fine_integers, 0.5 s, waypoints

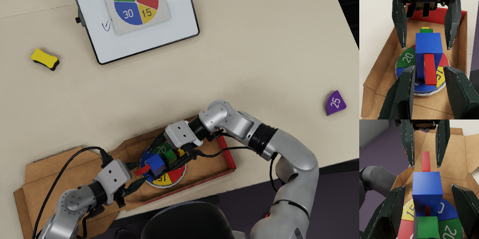R 240 8 105, -29 89 -36, 95 31 0, 52. L 223 54 111, 27 -83 -49, -95 -30 0, 29. Camera 63 10 929, 29 -8 -95, -27 -96 0
24009,847,10477,-11923,-16453,-8209,5237,22334,5351,11090,18541,-13573,10831,2942

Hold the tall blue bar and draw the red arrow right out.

23719,1015,9758,-11944,-16515,-8037,1988,22451,5224,10794,18679,-13567,10853,0
